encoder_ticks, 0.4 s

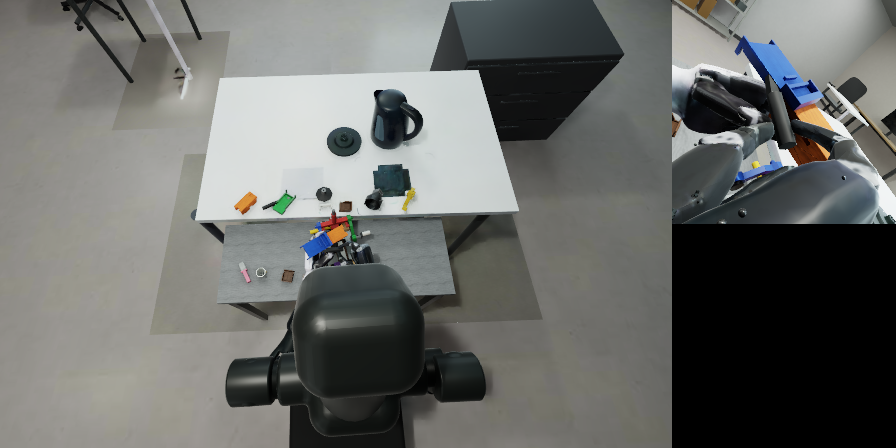R joints 0 -2 29 -20 -31 -2 -19, 359 24 156, 46 89 -8, 68 -29 67, 13, tips -2 102 165, -2 140 179, -10 98 117, -31 99 119, -48 100 120. L joints -3 4 -29 -10 -1 -7 28, 399 44 147, 44 -84 31, 83 51 21, 40, tips -7 108 159, -6 171 168, 8 110 110, 33 113 109, 41 114 111. Camera 40 24 1092, 40 1 -92, -2 -100 -2
2051,2026,2380,1824,1694,2027,1835,13,-2,102,165,-2,140,179,-10,98,117,-31,99,119,-48,100,120,2015,2093,1714,1935,2034,1970,2371,40,-7,108,159,-6,171,168,8,110,110,33,113,109,41,114,111

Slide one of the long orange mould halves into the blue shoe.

2052,2027,2377,1823,1694,2029,1836,0,-2,102,165,-2,140,179,-10,98,117,-31,99,119,-48,100,120,2026,2105,1718,1921,2028,1968,2369,0,-7,108,159,-6,171,168,8,110,110,33,113,109,41,114,111
